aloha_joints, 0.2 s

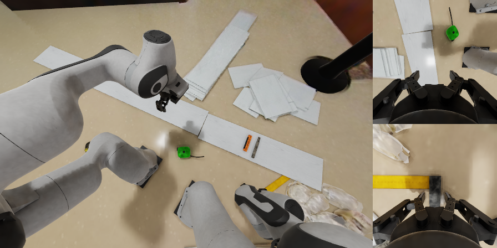R joints -44 4 -17 -171 -36 176 47, 177 -448 20, -3 -6 -100, -89 46 0, 55. L joints -1 -40 -1 -155 0 111 44, 316 192 288, -6 1 -100, -100 1 6, 85. Camera 113 -41 830, 28 18 -94, 54 -84 0
[-0.011, -0.693, -0.017, -2.701, -0.003, 1.944, 0.770, 1.00, -0.761, 0.069, -0.297, -2.983, -0.621, 3.072, 0.816, 0.65]

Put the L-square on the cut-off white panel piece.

[-0.011, -0.693, -0.017, -2.701, -0.003, 1.944, 0.770, 1.00, -0.761, 0.069, -0.298, -2.983, -0.621, 3.072, 0.816, 0.60]
